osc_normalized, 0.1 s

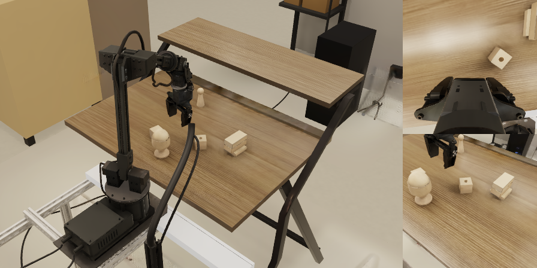R 275 95 79, -2 1 -100, -21 -98 0, 50. Camera -478 -615 792, 61 52 -60, 64 -77 0

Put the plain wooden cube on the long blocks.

[-0.036, 0.080, -0.033, -0.001, -0.004, -0.001, -1.00]
